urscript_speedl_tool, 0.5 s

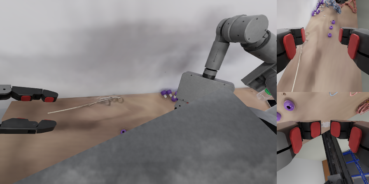R 207 614 158, -15 84 -53, 83 -18 -53, 3. L -343 470 222, 76 61 21, 24 4 -97, 106. Base. Head -25 55. Camera 778, -1 84 55, 100 1 0

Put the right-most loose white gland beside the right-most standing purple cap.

speedl(in_tool([0.035, -0.116, 0.162, -0.23, 0.53, -0.71]), a=5) # right
rq_move(255) # right
speedl(in_tool([0.000, 0.000, 0.000, 0.00, 0.00, 0.00]), a=5) # left
rq_move(1) # left
set_base([0.000, 0.000, 0.000])
set_head([0.00, 0.00])
